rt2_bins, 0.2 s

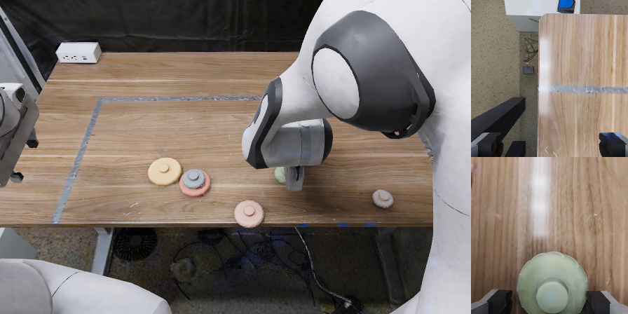R 443 -99 37, -1 -2 -100, 100 1 -1, 58. L 342 487 224, 0 0 -100, 100 0 0, 77. Camera -98 54 781, 62 -1 -79, -2 -100 0

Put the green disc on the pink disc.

0 128 128 125 128 128 128 67 128 128 128 128 128 128 0
